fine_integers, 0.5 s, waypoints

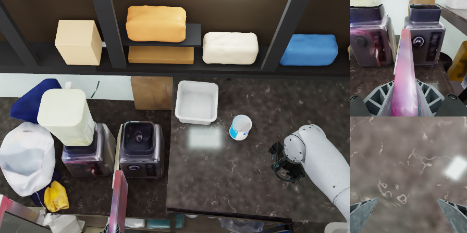R 390 -380 310, 0 1 -100, 85 52 1, 82. L 192 215 210, 88 1 -48, 1 -100 1, 24. Camera 25 -7 1437, 45 1 -89, 3 -100 0
39023,-37974,30950,15389,27376,101,8240,19245,21521,21043,27001,184,16056,2376

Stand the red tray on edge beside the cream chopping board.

39011,-37977,30932,15397,27359,94,8256,20112,25451,20677,26991,116,16098,0
